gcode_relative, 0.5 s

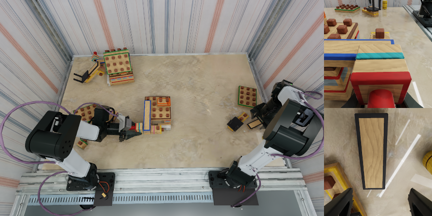R 246 -462 54, -4 2 -100, -91 -41 3, 58. L 214 101 63, 2 -97 -24, -100 -3 1, 31. Camera -113 -6 845, 49 0 -87, -2 -100 -1

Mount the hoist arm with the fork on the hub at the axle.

T1 G91 G1 X-1.6 Y-0.3 Z-19.7 A0.0 B-0.2 C0.0 S59.0
T2 G91 G1 X0.0 Y0.0 Z0.0 A0.0 B0.0 C0.0 S0.0
